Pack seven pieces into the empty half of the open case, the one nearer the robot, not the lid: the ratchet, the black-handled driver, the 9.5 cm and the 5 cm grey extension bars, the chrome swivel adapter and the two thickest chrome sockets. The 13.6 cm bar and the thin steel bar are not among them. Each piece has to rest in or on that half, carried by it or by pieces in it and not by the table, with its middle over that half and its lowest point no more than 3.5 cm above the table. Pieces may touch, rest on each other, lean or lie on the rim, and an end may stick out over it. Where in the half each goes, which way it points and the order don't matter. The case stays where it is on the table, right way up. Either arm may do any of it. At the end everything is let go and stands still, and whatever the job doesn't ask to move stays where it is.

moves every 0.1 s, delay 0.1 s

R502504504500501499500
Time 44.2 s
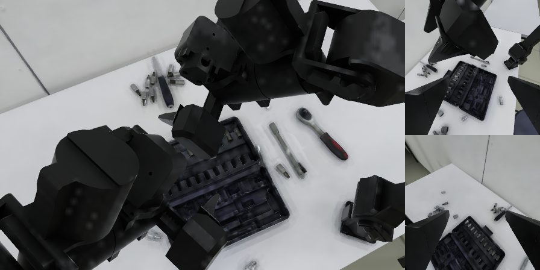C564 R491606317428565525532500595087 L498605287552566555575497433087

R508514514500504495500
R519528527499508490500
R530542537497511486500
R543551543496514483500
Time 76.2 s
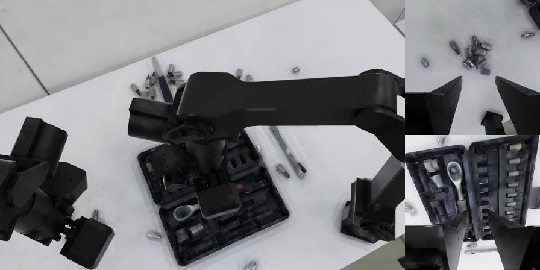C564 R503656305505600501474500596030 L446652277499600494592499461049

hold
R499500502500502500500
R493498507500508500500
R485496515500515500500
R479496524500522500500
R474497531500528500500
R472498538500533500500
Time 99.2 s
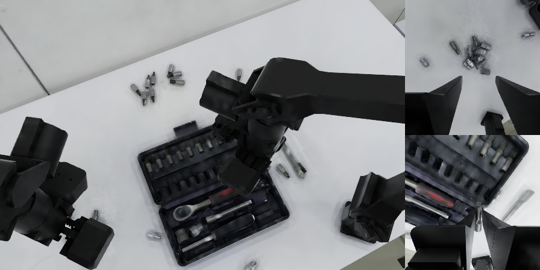C564 R526662308505600499558498581008 L446652277499600494592499461049

R500505480
R500502493
hold
hold
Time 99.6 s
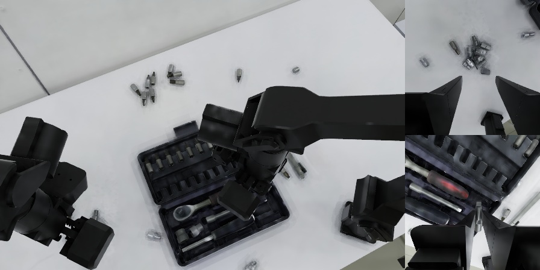C564 R526663304505600499559498581008 L446652277499600494592499461049

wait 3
R500505500
R500512500
R500515500
R500513500
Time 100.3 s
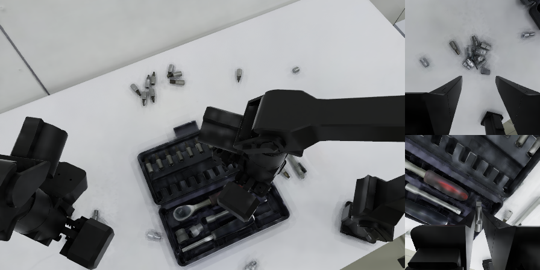C564 R526667304504600499559498581008 L446652277499600494592499461049

R500511500
R500507500500500500514
R500503500500500500508
R501500499500500500507
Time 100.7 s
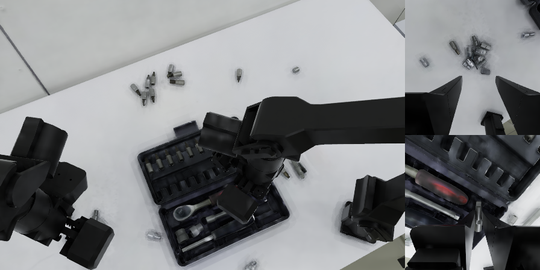C564 R526669304504600499559498581021 L446652277499600494592499461049

R500498500500500500495
R500486500500500500505
R500474500
R498468484500491500511
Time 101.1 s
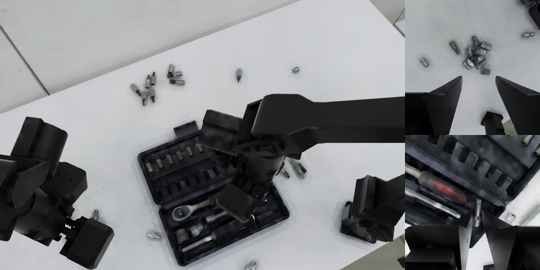C564 R526664304504600499559498581014 L446652277499600494592499461049

R497468468500483500511
R497481476500487500500
R499494493500496500500
hold
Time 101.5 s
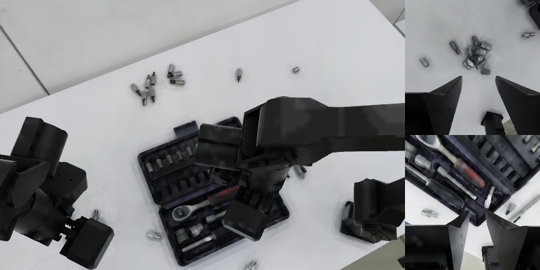C564 R525656296504600499546499589025 L446652277499600494592499461049

hold
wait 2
R499500498500497500500
R496502491500489500500
R493504483500479500500
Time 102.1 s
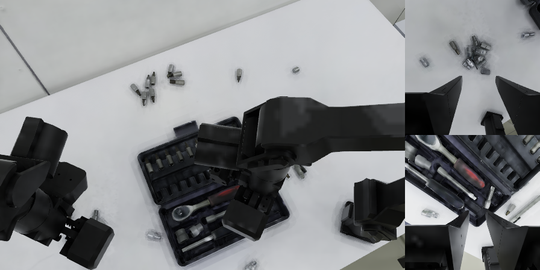C564 R525656295504600500541499591025 L446652277499600494592499461049

R490506476500469500500
R491508470500462500500
R491509464500457500500
R494510461500455500500
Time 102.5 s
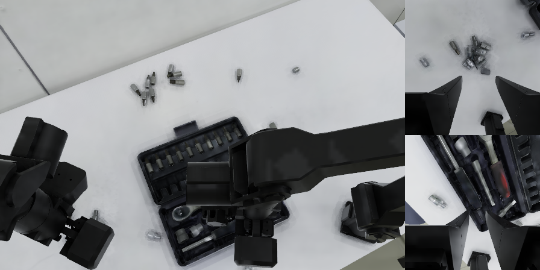C564 R522660282504600501483499599025 L446652277499600494592499461049

R497510461500456500500
R499508464500460500500
R502508468500465500500
R502506475500473500500
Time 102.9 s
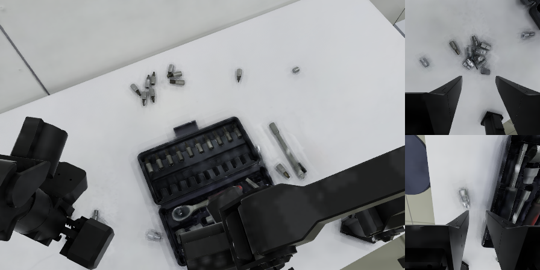C564 R522663269503600503439500579025 L446652277499600494592499461049

R501503485500483500500
R501501494500493500500
hold
hold
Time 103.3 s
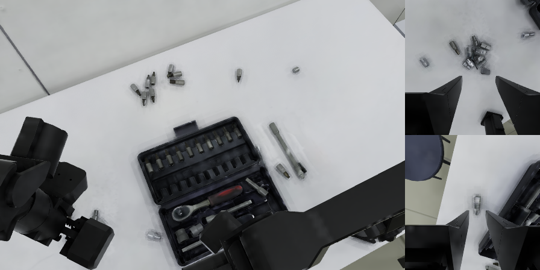C564 R522664266503600503428500569025 L446652277499600494592499461049

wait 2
R500507501
R498512501
R499509501
R500509500
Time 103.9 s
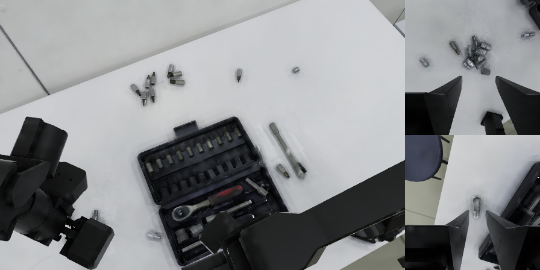C564 R522667266503600503428500569025 L446652277499600494592499461049

R500512500
R500515499
R500515499
R500510500
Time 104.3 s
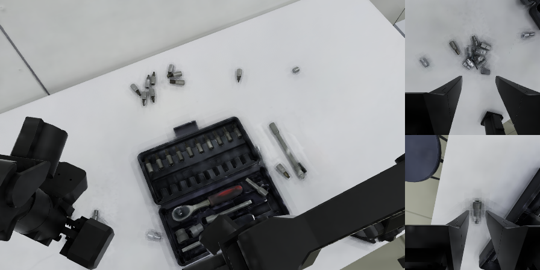C564 R522673266503600503428500569025 L446652277499600494592499461049

R500505500500499500475
R500501500500499500475
R500500501500500499487
R500500501500500499488
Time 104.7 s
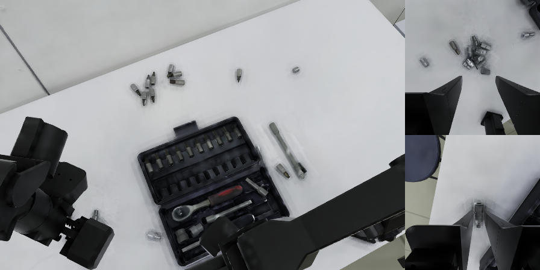C564 R522673266503600503428500569013 L446652277499600494592499461049

R500500500500500500488
R500501500500500500488
R500488500
R501476500
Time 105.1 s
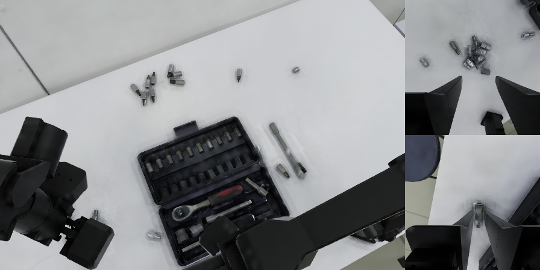C564 R522670266503600503427500569013 L446652277499600494592499461049

R504468510500508500490
R508468521500517500490
R512466533500522500490
R514465539500521500490
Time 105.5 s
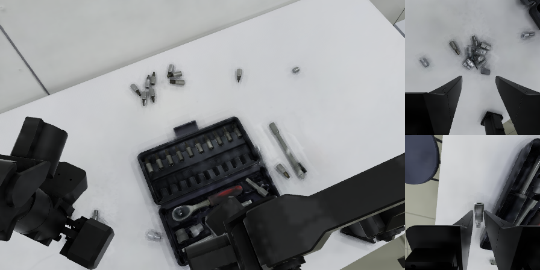C564 R524659273503600502442500581013 L446652277499600494592499461049

R509478526500512500490
R503493508500504500490
hold
hold
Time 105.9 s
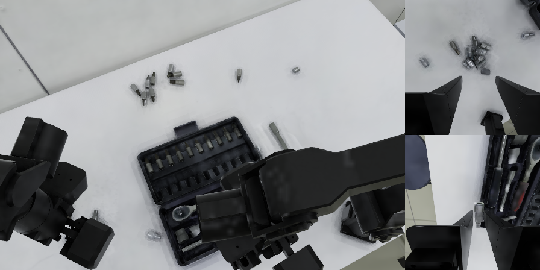C564 R526654279504600502451500587013 L446652277499600494592499461049

hold
hold
R501505510500502500490
R506518529500505500490
R514528542500508500490
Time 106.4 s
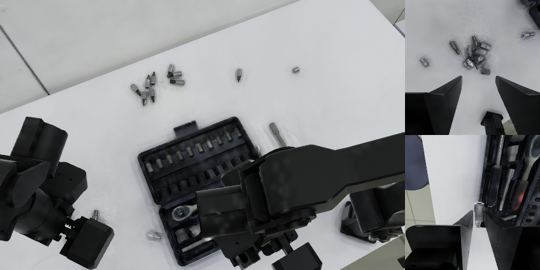C564 R527657284504600502454500589013 L446652277499600494592499461049

R515524535500507500490
R508511516500503500490
R502502503
hold
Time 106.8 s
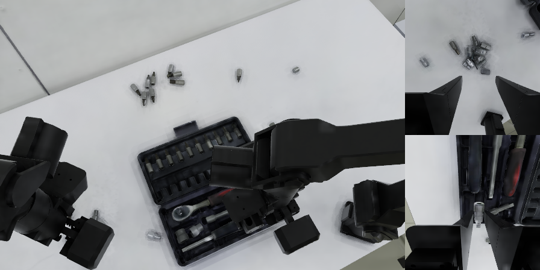C564 R531662293504600501459501591013 L446652277499600494592499461049

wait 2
R500506500
R500512499
R501516498
R501514499
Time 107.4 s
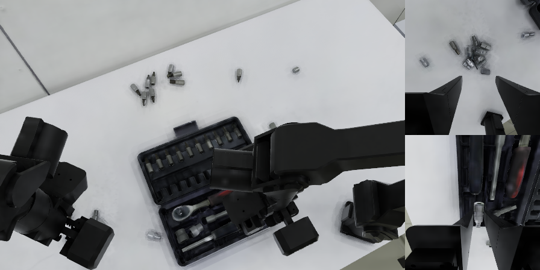C564 R531667292504600501459500591013 L446652277499600494592499461049

R500510500
R500506500500500500514
R500503500500500500508
R500500500500500500507
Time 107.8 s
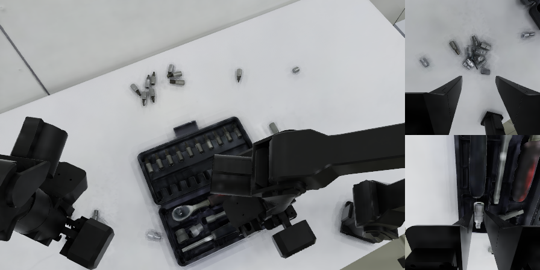C564 R531669292504600501459500591021 L446652277499600494592499461049

R500498500500500500495
R501485500
R500474500
R503468516500509500500
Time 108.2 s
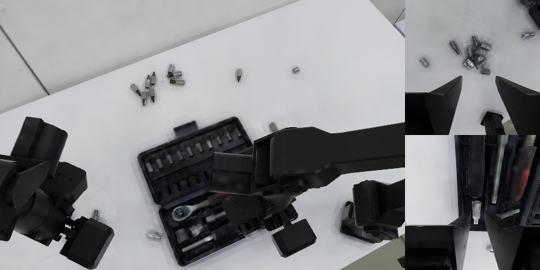C564 R531664292504600501459500591020 L446652277499600494592499461049

R506468532500517500500
R507466543500521500530
R508465545500521500530
R505479527500513500516
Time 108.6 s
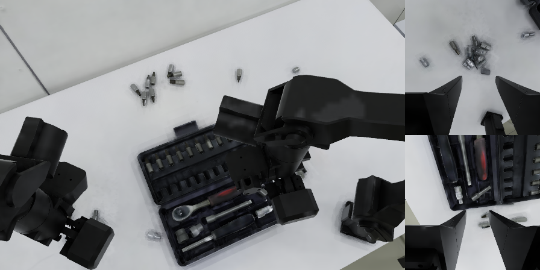C564 R533650307504600500484501599053 L446652277499600494592499461049

R501493508500504500500
hold
hold
hold
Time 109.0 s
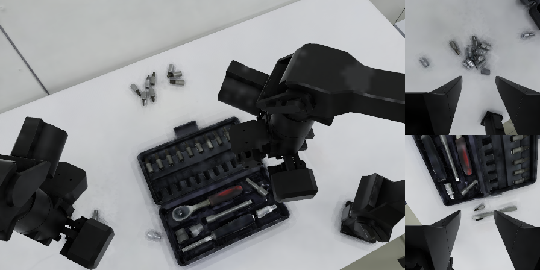C564 R533649309504600500487501599050 L446652277499600494592499461049

R500501506500503500500
R500502519500509500500
R502504534500516500500
R505505542501520500500
R508505541501519500500
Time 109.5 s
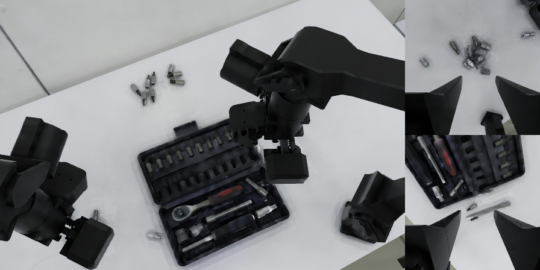C564 R534651323504600499510501599050 L446652277499600494592499461049

R507504528500513500500
R503502512500506500500
R500500503
hold
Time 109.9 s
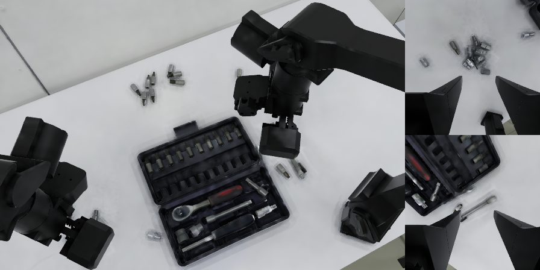C564 R535651328504600499518500598050 L446652277499600494592499461049

hold
hold
hold
hold
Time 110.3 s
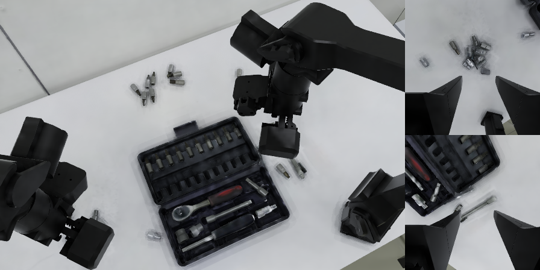C564 R535651328504600499518500598050 L446652277499600494592499461049

hold
hold
hold
hold
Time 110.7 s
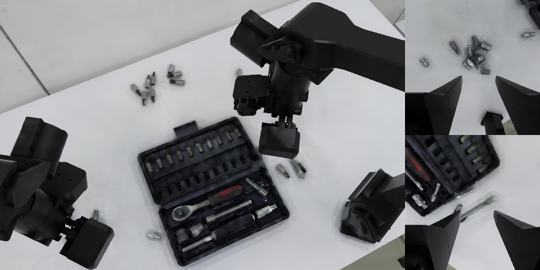C564 R535651328504600499519500598050 L446652277499600494592499461049

hold
hold
hold
hold
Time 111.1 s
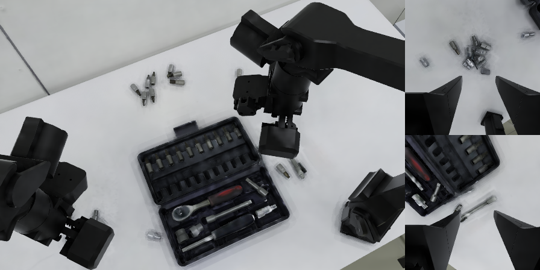C564 R535651328504600499519500598050 L446652277499600494592499461049

done
